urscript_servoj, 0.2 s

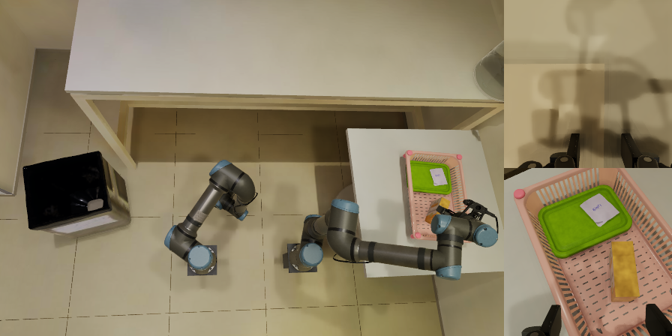R joints -15 -88 50 -59 -62 -73, 135 -784 980, 44 -25 -86, -50 -86 -1, 76. L joints 53 -19 116 -186 -89 30, 442 119 13, 0 0 -100, -92 -38 0, 40. Camera -122 195 2373, 31 -10 -95, -3 -100 9
servoj([-0.2627, -1.5391, 0.8683, -1.0252, -1.0836, -1.2760]) # right
rq_move(35) # right
servoj([0.9252, -0.3305, 2.0262, -3.2547, -1.5450, 0.5307]) # left
rq_move(139) # left

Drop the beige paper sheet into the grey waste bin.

rq_move(36) # right
servoj([0.9255, -0.3329, 2.0274, -3.2541, -1.5450, 0.5306]) # left
rq_move(137) # left
